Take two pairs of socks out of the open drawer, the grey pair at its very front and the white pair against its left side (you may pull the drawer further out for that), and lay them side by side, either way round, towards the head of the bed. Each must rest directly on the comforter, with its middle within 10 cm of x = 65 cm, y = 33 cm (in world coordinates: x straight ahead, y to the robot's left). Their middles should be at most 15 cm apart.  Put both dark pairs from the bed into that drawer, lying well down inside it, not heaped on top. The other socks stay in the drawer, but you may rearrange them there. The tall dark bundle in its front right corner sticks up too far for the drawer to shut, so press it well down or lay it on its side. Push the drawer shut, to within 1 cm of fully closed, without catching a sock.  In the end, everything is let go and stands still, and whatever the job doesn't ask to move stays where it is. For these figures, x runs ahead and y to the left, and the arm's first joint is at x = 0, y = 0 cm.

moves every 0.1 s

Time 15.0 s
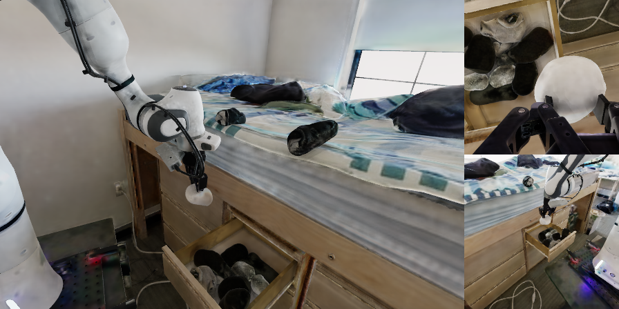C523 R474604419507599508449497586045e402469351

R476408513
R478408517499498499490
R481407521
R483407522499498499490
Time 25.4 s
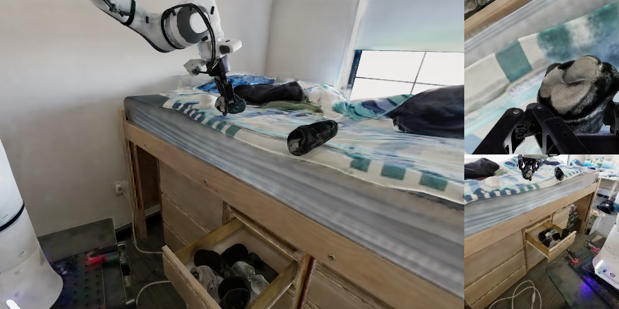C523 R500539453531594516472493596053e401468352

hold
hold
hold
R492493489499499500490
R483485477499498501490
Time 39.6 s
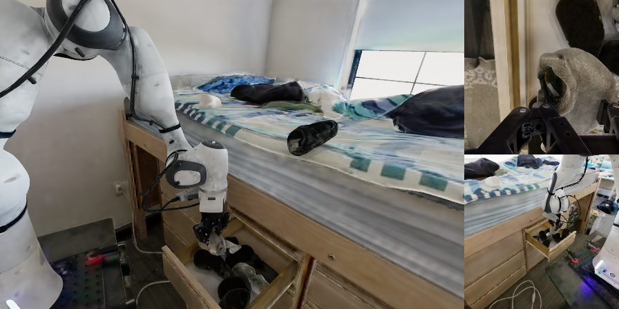C523 R491640397501600495572502570043e420486379

R472398517506501501490
R469401517506501502490
R468403517505501502490
R469405517505501503490
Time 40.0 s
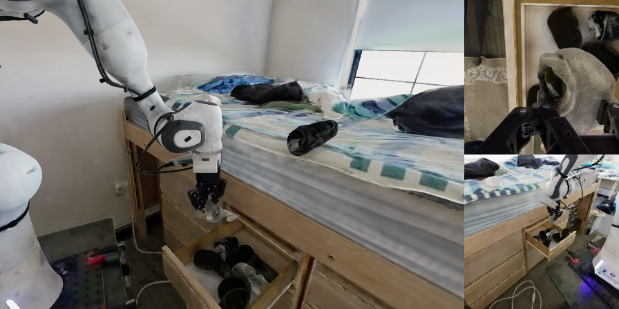C523 R486612402503600497572500570043e407472358

R471405517505501502490
R473404517505501502490
R477403517505501501490
R479402518504501501490
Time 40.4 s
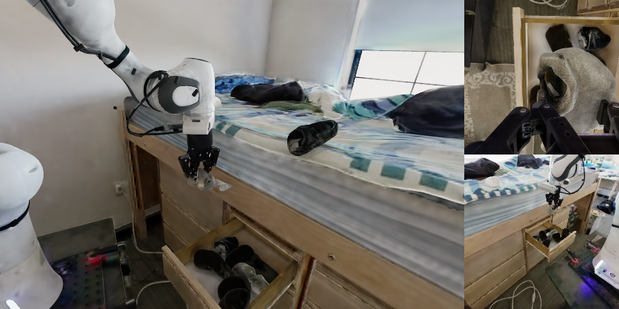C523 R479586408502600501572498569043e400467335

R482402517
R484403516502500499490
R486404517
R487405518
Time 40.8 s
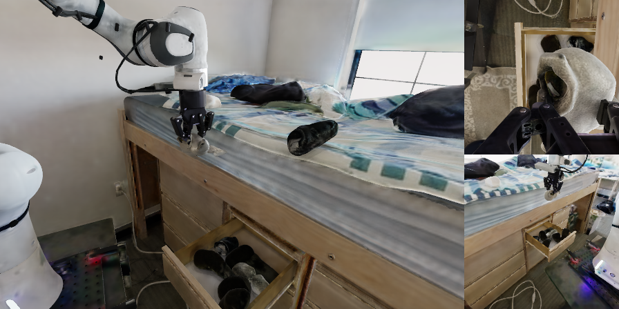C523 R474559414502600503572496569043e395467323

R489408525
R491411533500501499490
R495422548501501500490
R498432560
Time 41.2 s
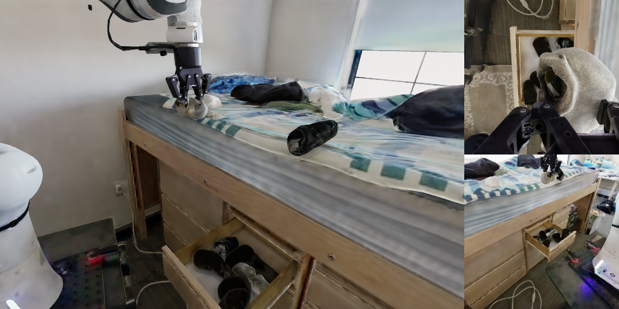C523 R472534422506600505572492568043e393467325

R505452575501500502490
R511468587
R516485596500499502490
R520496601
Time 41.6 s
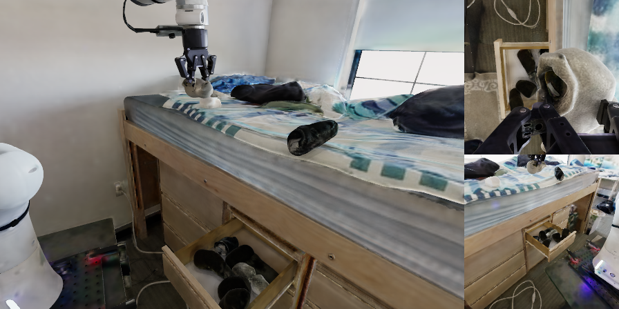C523 R475524443507599508573490567043e397467342

R521504597499498502490
R521508592500498501490
R518519576498497503490
R517529562497497504490
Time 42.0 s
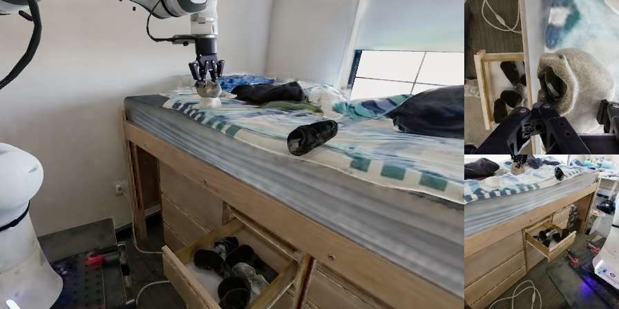C523 R481529466507599507574490566043e403473365

R514538544496496505490
R511544533496496506490
R506540522497496506490
R501534515499496505490
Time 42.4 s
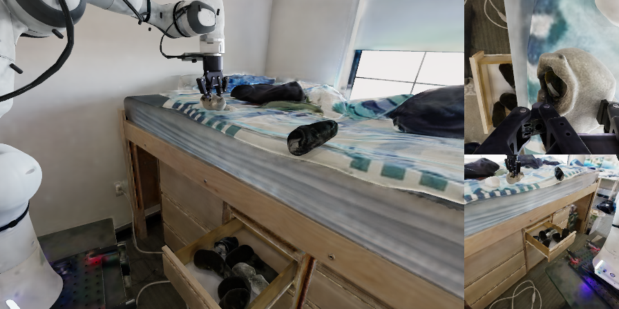C523 R485542473505600500575496566043e408479377

R499519512501495504490
R497507511503495504490
R496501510504495503533
R496499509504495503533
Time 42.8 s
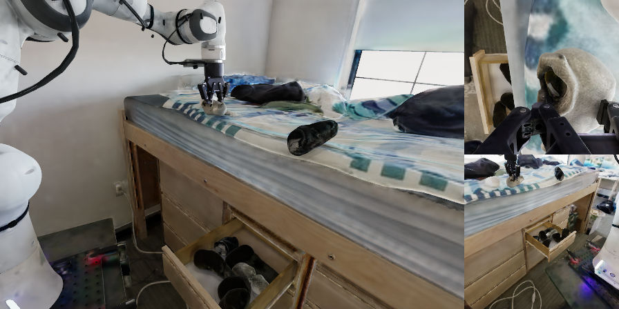C523 R486546473505600499575497566047e408480379

R495499509504495503533
R495499509504495504525
R495499508504495504516
R495499508504495504507
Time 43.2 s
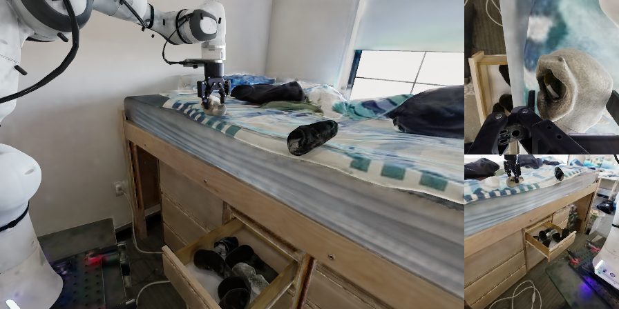C523 R486546474504600500574497567076e408481379

R496499507503496503500
R498498504502498502500
R498498503
R499498502
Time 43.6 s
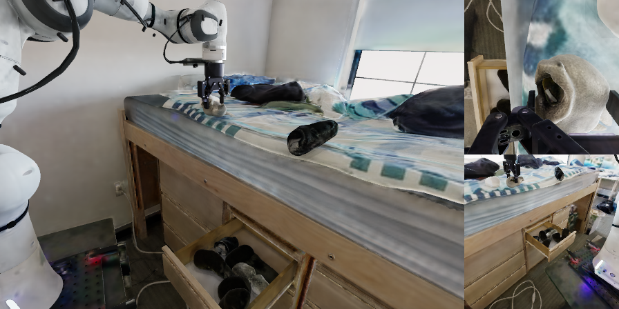C523 R485546475502600503572497569076e409481379

hold
hold
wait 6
R500486499500500500505
R500471498500500500505
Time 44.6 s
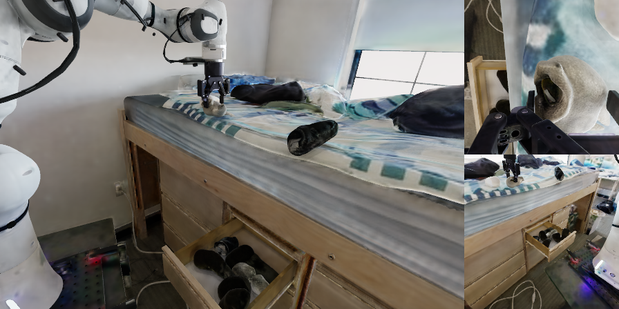C523 R485545476502600503572496569079e409481379

R502456496499500500510
R503446493499500500506
R514453482499495499505
R525463472499489497500
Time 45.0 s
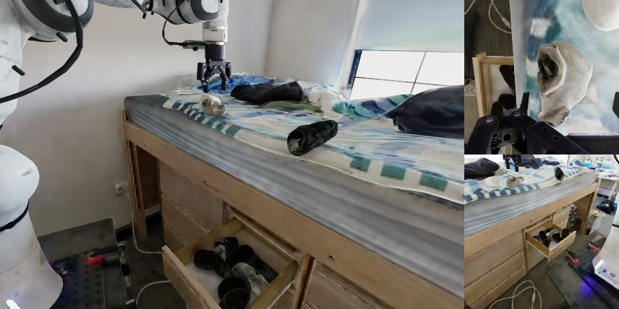C523 R486530473502600504571496571087e410480378

R540478456498483496500
R550488441497479494500
R554493431496476494500
R554496427496475493500
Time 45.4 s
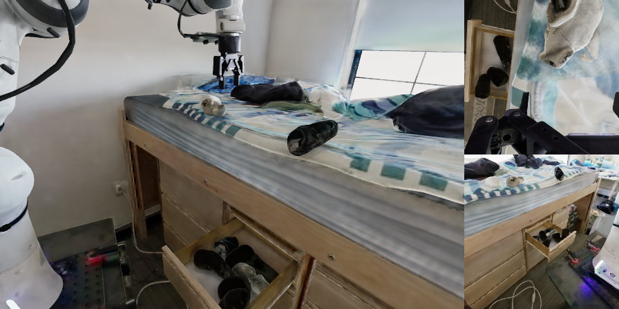C523 R501525458506600503555495583087e413478373

R553497427497474493500
R551498428497473493500
R550498428497473493500
R550499429498473493500
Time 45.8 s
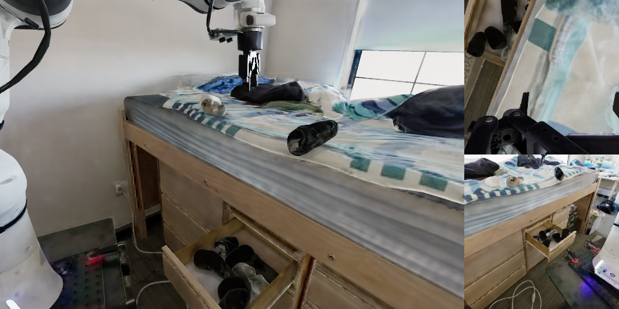C523 R518523436510599503532494595087e415476365

R551499429498473493500
R552499429497473492500
R552499430497473492500
R552499432497473492500
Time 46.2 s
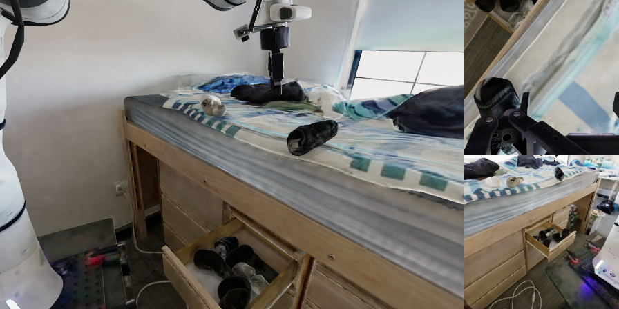C523 R534521414516599504506495600087e417474359

R549498436498474493500
R547498441499475494500
R539499454499480495500
R533501466499484496500
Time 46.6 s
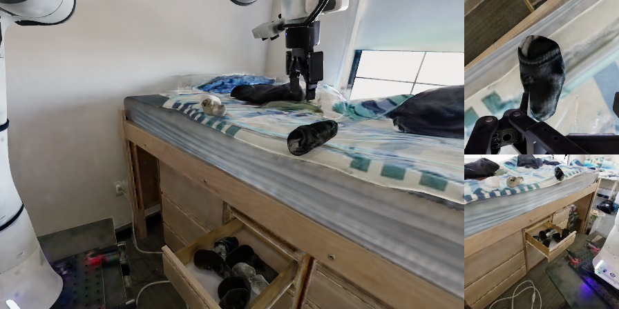C523 R546520395519598507484497599087e419474355

R522501483499490496500
R515501496499494497500
R510501502499496497500
R508500504499497498500
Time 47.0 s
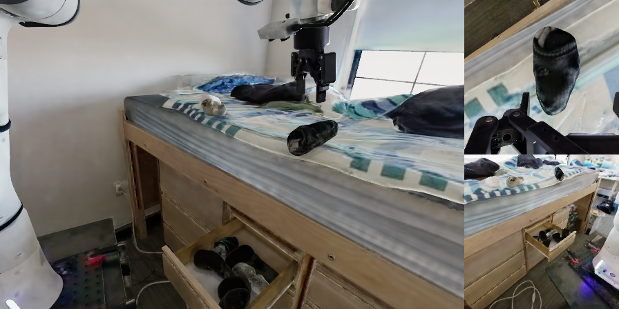C523 R549521392520598507478497597087e421475354

R507500503
R507500502
R506501502
R504501501
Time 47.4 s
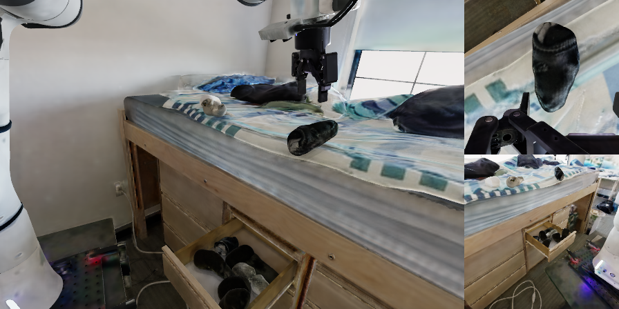C523 R550521393521597507476498597087e421475354

R502500500
hold
hold
hold
